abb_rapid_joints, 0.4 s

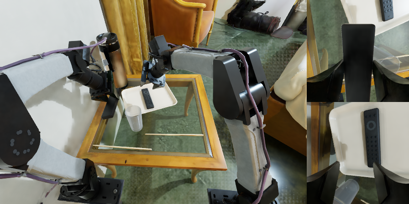R joints 34 125 106 -30 -8 32, 437 101 128, 46 49 -74, 22 -87 -45, 60. L joints 8 82 64 -45 19 -4, 316 238 154, 49 -26 -83, 5 -94 33, 48. Camera -88 -2 567, 68 11 -73, 10 -99 -5
T_ROB_R: MoveAbsJ [34.2,124.7,106.1,-29.6,-8.4,31.9], vmax, fine, tool0;
T_ROB_R: g_MoveTo 60.3;
T_ROB_L: MoveAbsJ [8.5,81.6,63.9,-44.5,19.4,-4.5], vmax, fine, tool0;
T_ROB_L: g_MoveTo 48.2;

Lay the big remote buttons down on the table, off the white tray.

T_ROB_R: MoveAbsJ [40.8,143.4,132.2,-52.3,9.6,18.4], vmax, fine, tool0;
T_ROB_R: g_MoveTo 59.8;
T_ROB_L: MoveAbsJ [6.6,83.4,43.2,-19.8,2.3,3.3], vmax, fine, tool0;
T_ROB_L: g_MoveTo 30.1;
